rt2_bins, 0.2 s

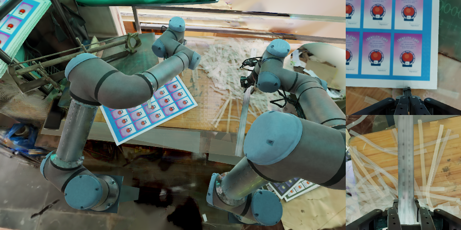R 540 -345 104, -1 0 -100, 21 98 0, 30. L 728 45 13, -1 1 -100, 83 57 0, 0. Camera 17 9 965, 38 2 -92, 8 -100 1

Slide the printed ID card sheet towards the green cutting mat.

0 128 128 128 128 128 128 254 128 132 128 128 128 128 255
